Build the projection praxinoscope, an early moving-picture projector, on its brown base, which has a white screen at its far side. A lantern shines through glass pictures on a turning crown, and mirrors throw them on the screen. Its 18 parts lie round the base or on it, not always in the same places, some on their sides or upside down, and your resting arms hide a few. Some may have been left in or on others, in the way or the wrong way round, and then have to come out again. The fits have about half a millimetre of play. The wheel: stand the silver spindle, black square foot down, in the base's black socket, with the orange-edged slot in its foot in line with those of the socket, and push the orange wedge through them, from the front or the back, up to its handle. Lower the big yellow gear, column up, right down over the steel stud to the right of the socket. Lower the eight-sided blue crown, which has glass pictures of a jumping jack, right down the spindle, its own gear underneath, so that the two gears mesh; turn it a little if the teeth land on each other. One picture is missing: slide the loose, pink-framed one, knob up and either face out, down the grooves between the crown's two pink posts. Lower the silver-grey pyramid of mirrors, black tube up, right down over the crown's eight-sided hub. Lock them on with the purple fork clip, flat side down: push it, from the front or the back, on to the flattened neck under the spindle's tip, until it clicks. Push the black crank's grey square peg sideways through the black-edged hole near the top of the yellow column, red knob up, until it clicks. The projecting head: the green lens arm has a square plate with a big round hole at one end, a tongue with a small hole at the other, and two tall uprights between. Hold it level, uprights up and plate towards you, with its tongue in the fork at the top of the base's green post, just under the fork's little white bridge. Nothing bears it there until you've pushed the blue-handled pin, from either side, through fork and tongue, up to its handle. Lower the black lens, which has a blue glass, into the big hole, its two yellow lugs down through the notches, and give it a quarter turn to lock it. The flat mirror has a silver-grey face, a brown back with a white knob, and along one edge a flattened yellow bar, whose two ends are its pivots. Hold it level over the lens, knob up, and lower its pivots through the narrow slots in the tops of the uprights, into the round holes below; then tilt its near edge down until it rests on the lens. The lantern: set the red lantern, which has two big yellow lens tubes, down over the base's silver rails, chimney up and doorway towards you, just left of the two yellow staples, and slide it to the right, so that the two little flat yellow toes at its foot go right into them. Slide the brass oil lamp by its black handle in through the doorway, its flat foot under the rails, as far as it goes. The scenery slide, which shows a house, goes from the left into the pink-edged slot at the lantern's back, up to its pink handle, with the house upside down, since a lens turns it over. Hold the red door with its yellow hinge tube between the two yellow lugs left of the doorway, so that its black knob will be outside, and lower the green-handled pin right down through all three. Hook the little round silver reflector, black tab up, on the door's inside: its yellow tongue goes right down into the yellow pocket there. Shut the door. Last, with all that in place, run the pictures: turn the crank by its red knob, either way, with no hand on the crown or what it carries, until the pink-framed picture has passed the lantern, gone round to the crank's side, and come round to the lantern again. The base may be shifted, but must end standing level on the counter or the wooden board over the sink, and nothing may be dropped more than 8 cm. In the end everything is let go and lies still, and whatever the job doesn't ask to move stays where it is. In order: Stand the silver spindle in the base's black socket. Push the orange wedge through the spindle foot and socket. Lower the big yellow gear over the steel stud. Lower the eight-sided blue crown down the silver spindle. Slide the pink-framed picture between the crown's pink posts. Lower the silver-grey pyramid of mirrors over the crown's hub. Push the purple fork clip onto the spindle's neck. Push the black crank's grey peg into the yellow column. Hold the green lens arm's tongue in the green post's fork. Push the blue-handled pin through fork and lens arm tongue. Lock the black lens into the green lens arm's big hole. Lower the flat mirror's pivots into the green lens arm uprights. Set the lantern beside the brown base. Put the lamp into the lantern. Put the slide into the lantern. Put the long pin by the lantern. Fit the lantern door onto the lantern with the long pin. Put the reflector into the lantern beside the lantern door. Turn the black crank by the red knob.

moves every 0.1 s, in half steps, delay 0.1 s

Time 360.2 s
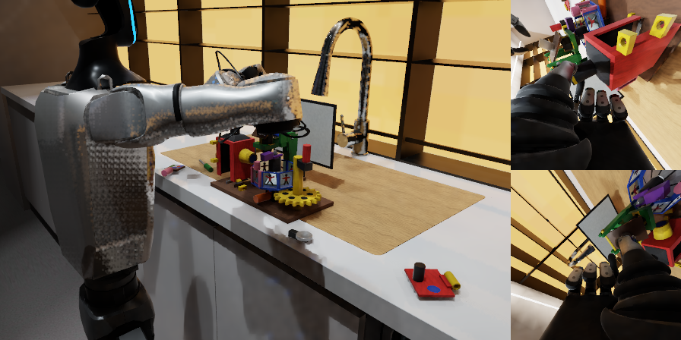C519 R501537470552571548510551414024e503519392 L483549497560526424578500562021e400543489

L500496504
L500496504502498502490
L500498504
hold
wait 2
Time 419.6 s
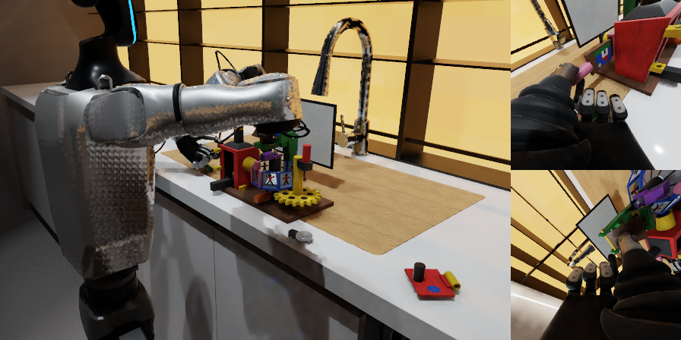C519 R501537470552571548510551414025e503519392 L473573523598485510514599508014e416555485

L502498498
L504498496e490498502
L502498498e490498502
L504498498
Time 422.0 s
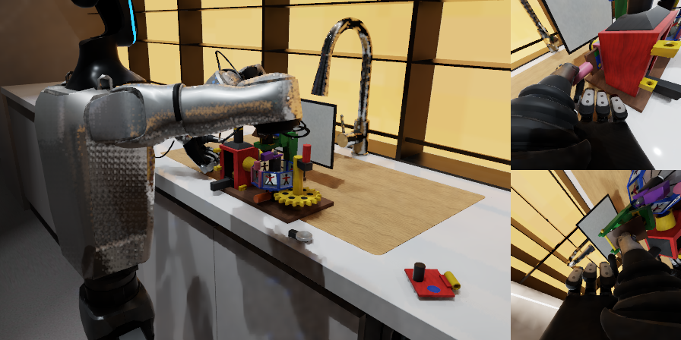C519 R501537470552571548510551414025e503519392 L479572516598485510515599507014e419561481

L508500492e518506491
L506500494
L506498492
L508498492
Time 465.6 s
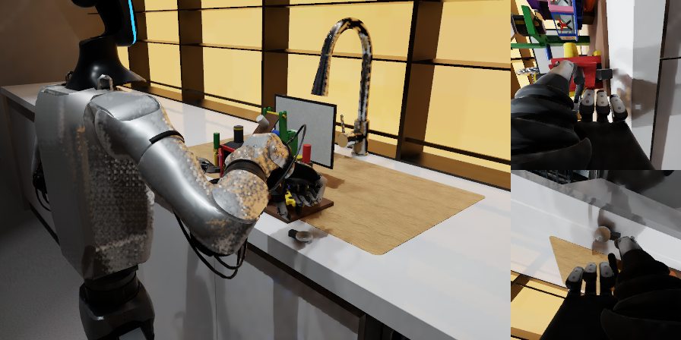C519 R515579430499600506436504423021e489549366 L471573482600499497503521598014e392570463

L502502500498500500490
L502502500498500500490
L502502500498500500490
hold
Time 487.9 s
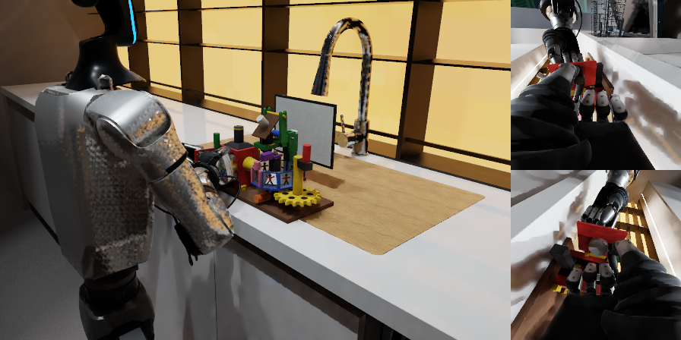C519 R469568487450493587413504451011e480567398 L461573491541498409589522539014e394554481

R500506500
R502506500
R502506500
R502506500
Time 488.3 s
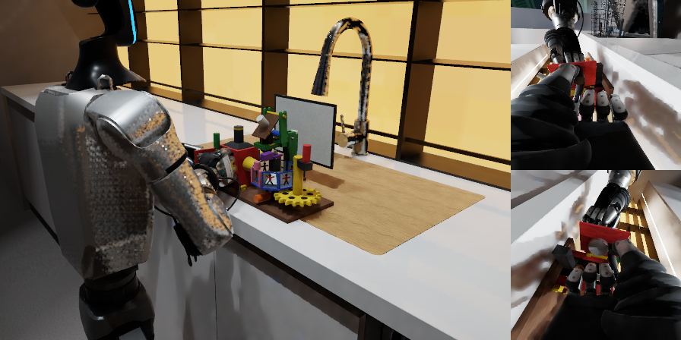C519 R469569487450493587413504450011e480567398 L461573491541498409589522539014e394554481

R502506500
R502504500
R502504500
R502504500
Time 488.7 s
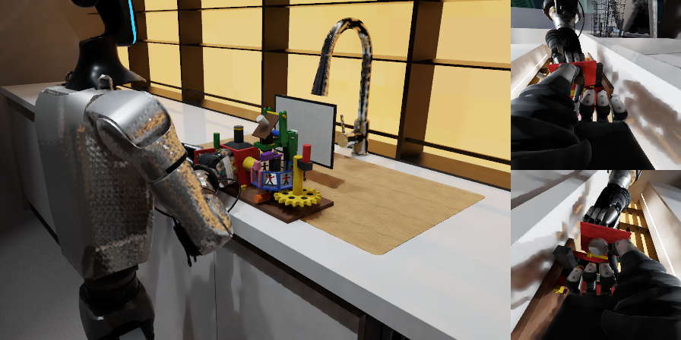C519 R469569487450493586413504450011e479568398 L461573491541498409589522539014e394554481

R502504500
R502504500
R502504500
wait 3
R500502500500500500515
R500502500500500500515
R504502496500500500509
R502492492
R505490484
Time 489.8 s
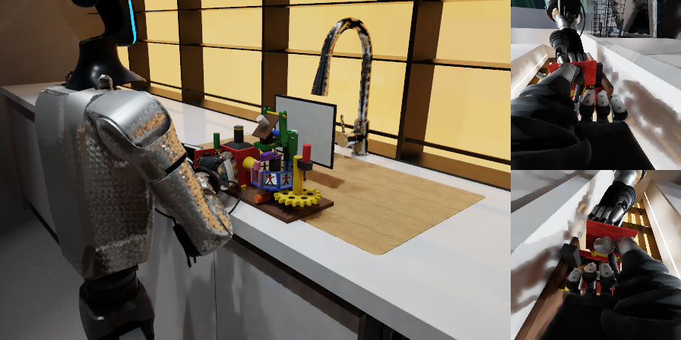C519 R470571487451495587413503451019e479568397 L461573491541498409589522539014e394554481

R505488482506498502500
R504486486506498502500
R504484490506498502500
R504486488506498502500
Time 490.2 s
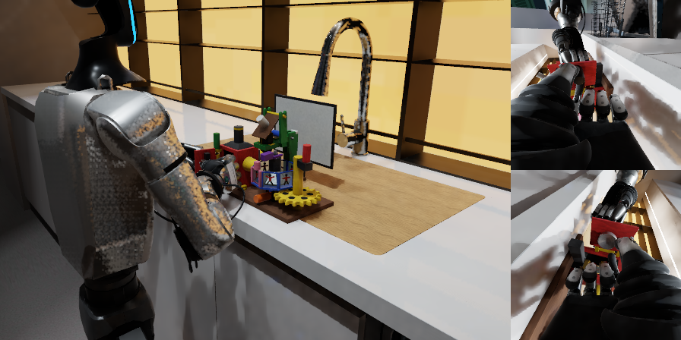C519 R471572484451495587413503451019e480567394 L461573491541498409589522539014e394554481

R506486486506498502500
R506486488506496504500
R506486488506498502500
R504486492504498504500
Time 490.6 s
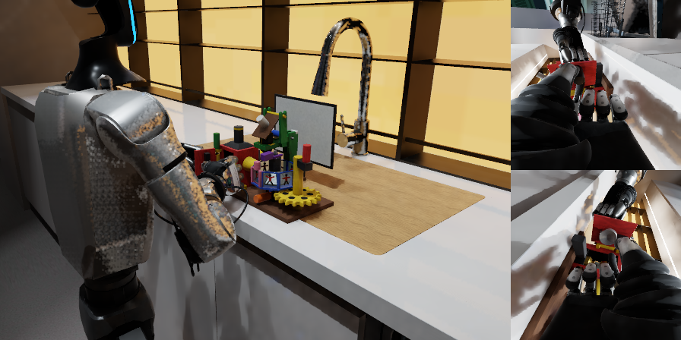C519 R473572481451495587413504451019e481567392 L461573491541498409589522539014e394554481

R500486496
R498486500
R498490500
R498490500
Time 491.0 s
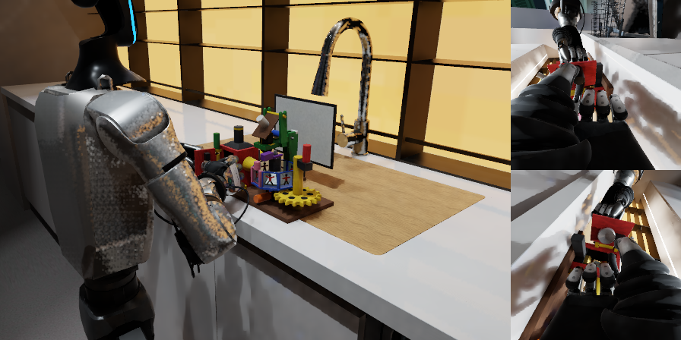C519 R473571481451494587413503451019e481567391 L461573491541498409589522539014e394554481

R500492500
R500494500
R500496500
hold
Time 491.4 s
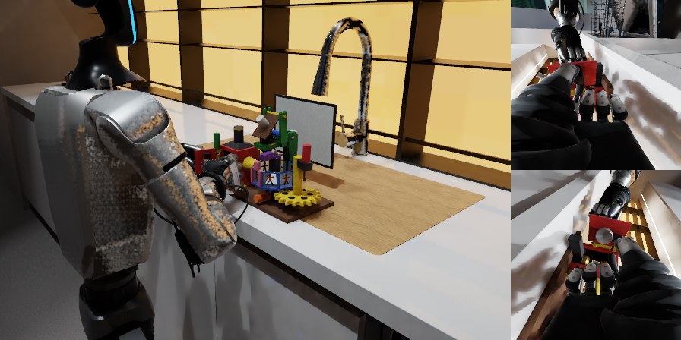C519 R473570481450493586413503450019e481567391 L461573491541498409589522539014e394554481

hold
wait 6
R494502488500500490479 L500500498500496500506
R487504474499498482479 L500498496500490500500
R485506471499496468500 L502496492500486500500
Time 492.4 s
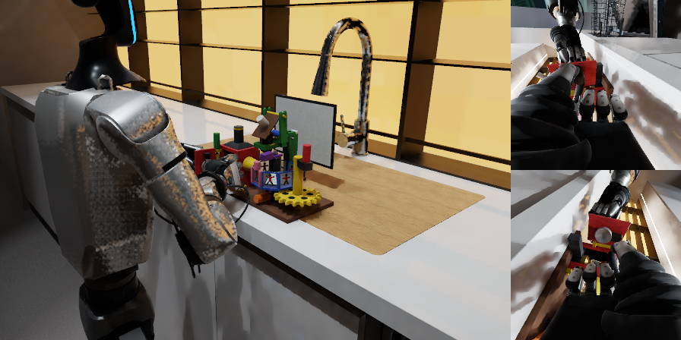C519 R473570479450494586413506450000e482566389 L461573491543498410588522542014e392554481

R483506475497494458500 L504498492500482500500
R487506478496494454500 L506498490500480500500
R489504480498494452500 L508498490500478500500
R491502482500494452500 L508498490502476500500
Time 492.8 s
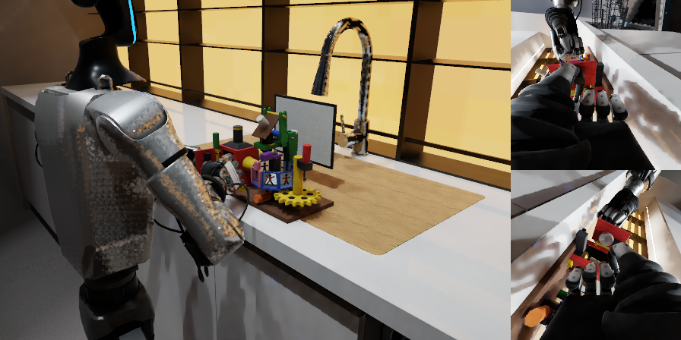C519 R471571474447508585419526447000e485564385 L461573489554497416582522552014e387552479

R493504482500494450500 L510500488502472500500
R495504482498494450500 L510500488502470500500
R497504482498494452500 L510500488502470500500
R499504484500494452500 L510500488502470502500
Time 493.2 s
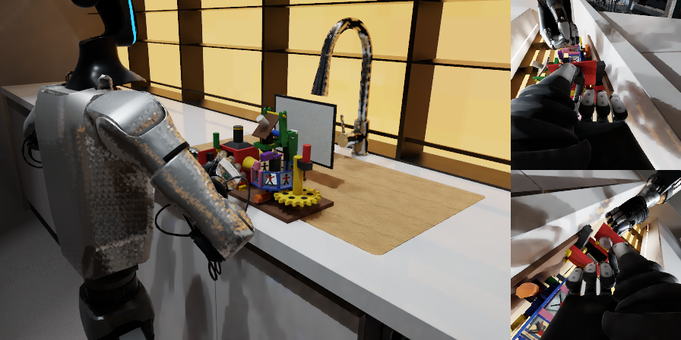C519 R471571471449524582432547444000e488560383 L462573487568497427572522566014e383551477

R502504486500494452500 L512500488502468502500
R504506486500494450500 L512500488502468502500
R506506486500494450500 L512502488500466500500
R508506486500494452500 L514502488500466500500
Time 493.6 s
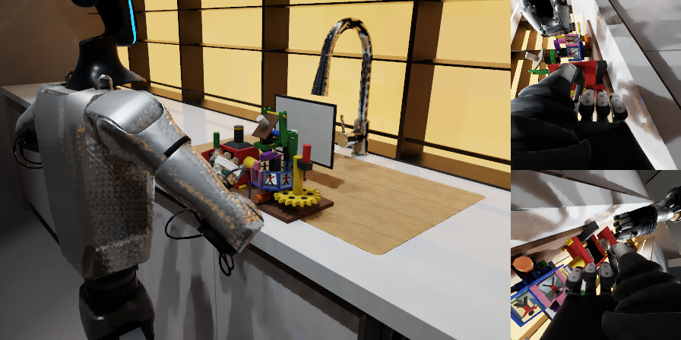C519 R472572469453536580448562442000e491557382 L464572486580498439559522577014e381551475

R508506486502494452500 L514500490500466500500
R508508486502494452500 L514500488500468500500
R510508488500492450500 L514500488500468500500e507538474
R512506488500492450500 L512500490500470500500e511542474
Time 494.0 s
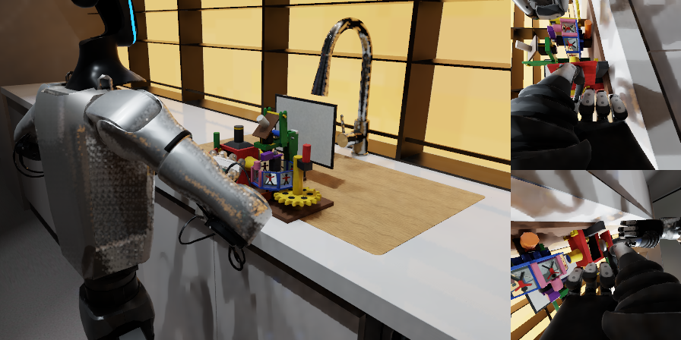C519 R473573466461548579469574440000e493554381 L466573484591498458542523588014e381555472

R512508488500492450500 L512500490504472500500
R512510488500492452500 L510500490504474500500
R514510490502492452500 L510502490504474502500
R516510489500492450500 L508502488502478502500
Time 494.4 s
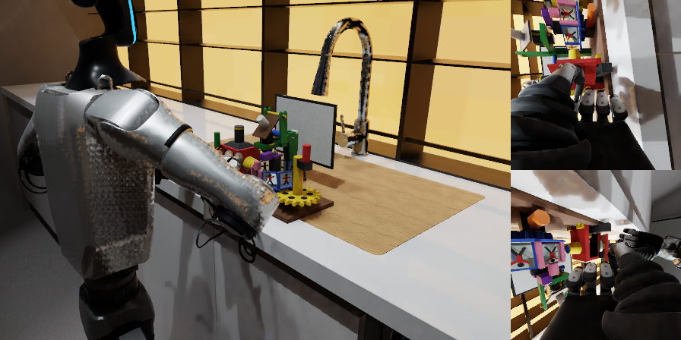C519 R475574464471557577494579439000e495550380 L468572483597497475525523594014e384562468

R520512489500492450500 L508502490502480502500
R522514489500492450500 L506502490502482502500
R522514491500490450500 L506502490502484502500
R524514491500490450500 L502502490502492502500
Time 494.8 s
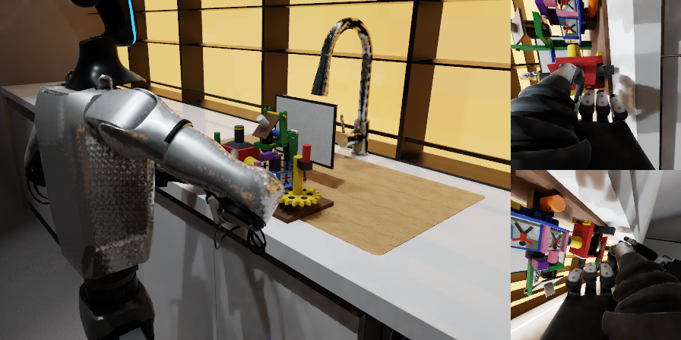C519 R477575462483563576520578440000e497547380 L470572483599497488513523596014e388566465

R526514491500490450500e502490494 L500502490
R526516491500490450500e502492494 L500500492
R528514495500490450500 L500500492
R530514497500490450500 L500500492
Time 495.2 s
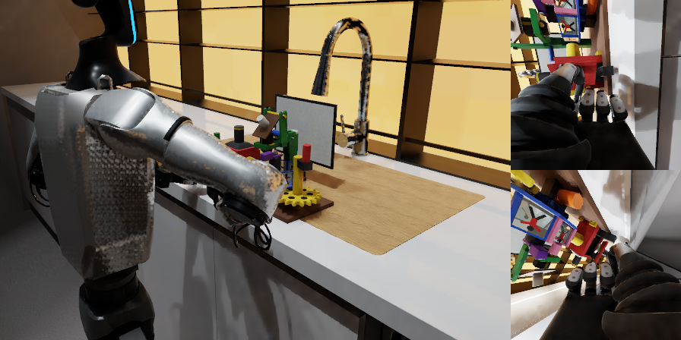C519 R480577461495566575545569443000e498545379 L470572482600498490510523597014e389567464

R528516495498490450500 L500500492
R530518493498488450500 L500500494
R532518495498488452500 L500500496
R534518497498488452500
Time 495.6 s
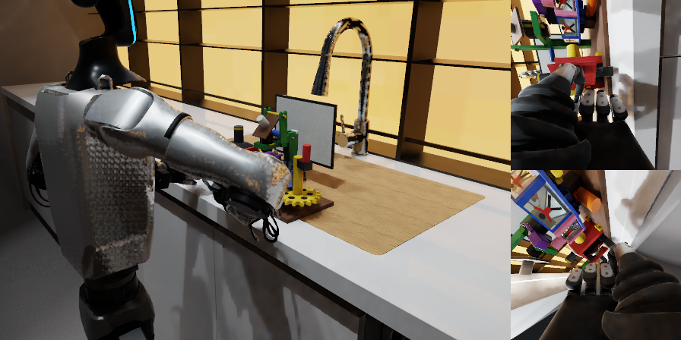C519 R484579460509565575568551448000e499542380 L470572482600498490510522597014e389567464

R532518497498488452500
R534518499496488454500
R534518499497490458500
R530514501497492466500
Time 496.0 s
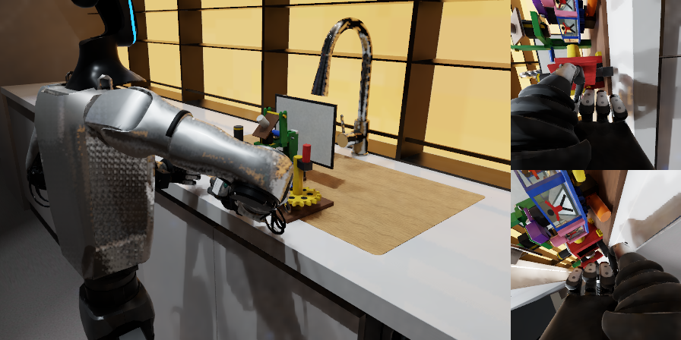C519 R487581460517563576582533453000e500541381 L470572482600498490510522597014e389567464

R526512501499494472500
R526510503499494474500
R526510503499494474500
R526508505499494474500
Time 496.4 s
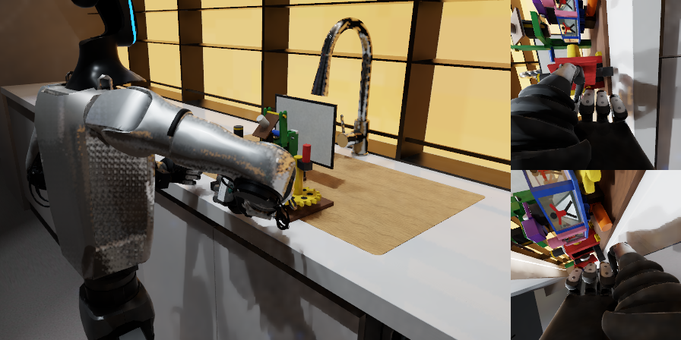C519 R490583460523561576588520457000e500540382 L470572482600498490510522597014e389567464

R520506503499496482500
R516504501500498488500
R512500502500500494500e504490508
R510498502e504490506
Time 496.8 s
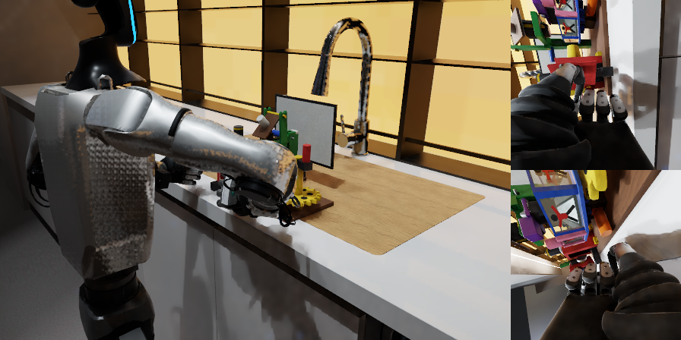C519 R491585460526560576591512460000e501539383 L470572482600498490510522597014e389567464

R512498502
R512498502
R512496502
R506496502
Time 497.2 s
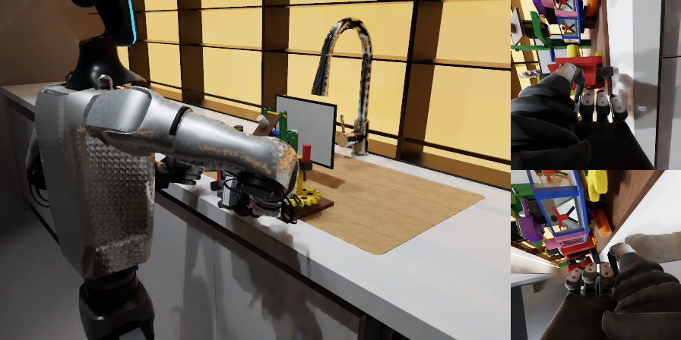C519 R492585460526560576591510460000e501539384 L470572482600498490510522597014e389567464

R506496502
R504498502
hold
hold
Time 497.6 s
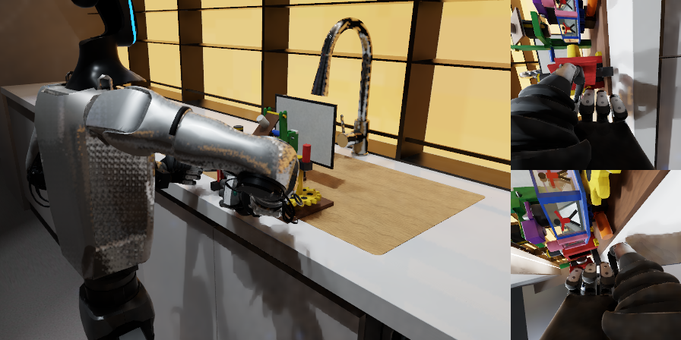C519 R493585461527559576591511459000e501538384 L470572482600498490510522597014e389567464

hold
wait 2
L502500500500500500520
L502500500500500500520
L500500502500498500510
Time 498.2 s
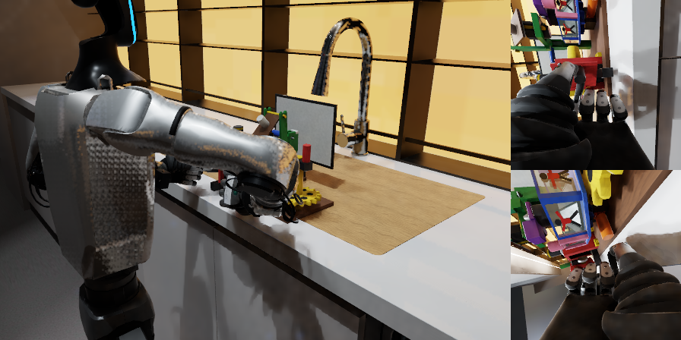C519 R493584461527559576591510460000e501538384 L470572481599498490511523597021e389567464

L498502504
L498502504
hold
hold
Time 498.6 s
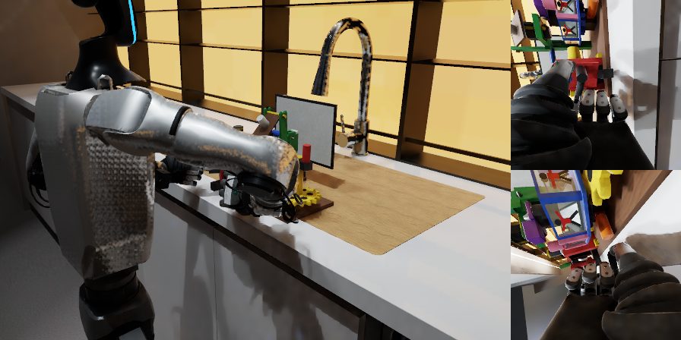C519 R493584461527559576591510460000e501538384 L470572481599498490510523597026e389568464

L500496494502504500520
L502492486502508500520
L501490480502510500512
L501492480500510500505
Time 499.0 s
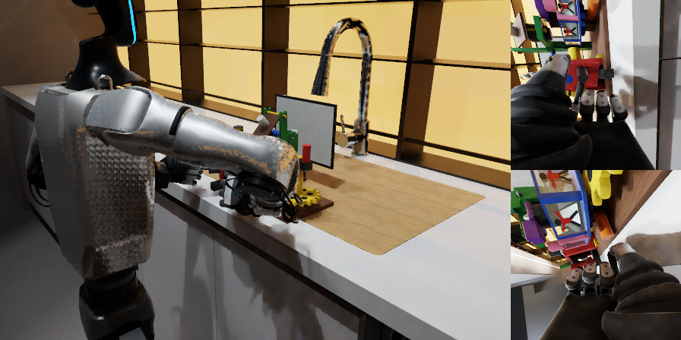C519 R493584461527559576591510460000e501538384 L470572480599498488512522597044e389567464

L506494486500506500500
L510498494
L514500498
L512502502
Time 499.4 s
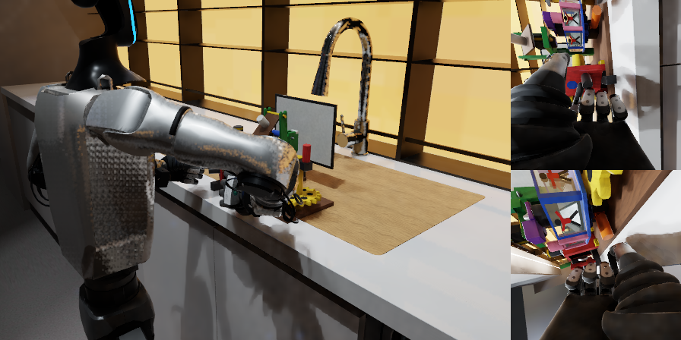C519 R493584461527559576591510460000e501538384 L471570478599497485515521596046e390567465

L512504502
L510504502
L510504502
L508504504
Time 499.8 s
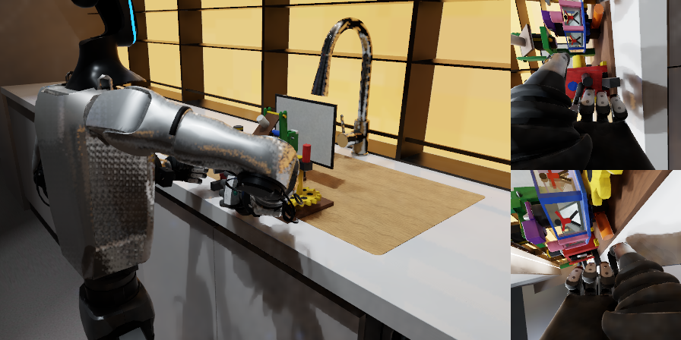C519 R493584461527559576591510460000e501538384 L473570479599497485515521597046e392568465

L506504502
hold
hold
hold
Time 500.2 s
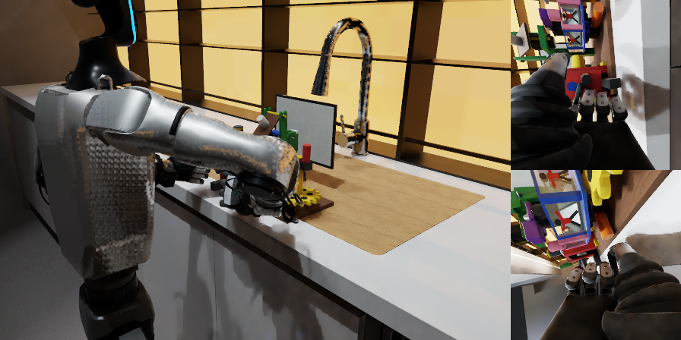C519 R493584461527559576591510460000e501538384 L474571479599498485515521597046e393569465

L504500502
L508500504
L510500506
L510502508
L508502508
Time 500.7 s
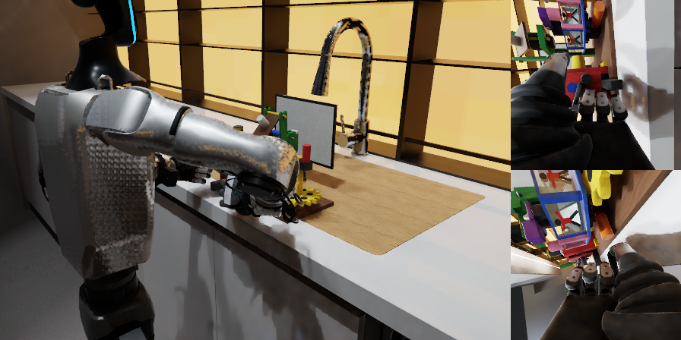C519 R493584461527559576591510460000e501538384 L476571480599498485516522596046e394569466

L506500508
L504500506
L502500504
hold
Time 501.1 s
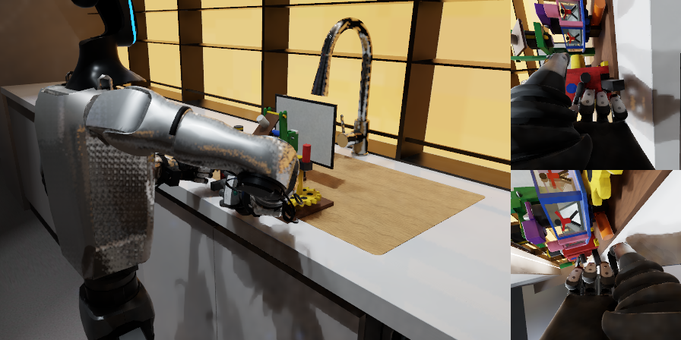C519 R493584461527559576591510460000e501538384 L477571481599498485516522596046e395569466

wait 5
L496500496
L490500492
L482498491
L480494489
L482490491
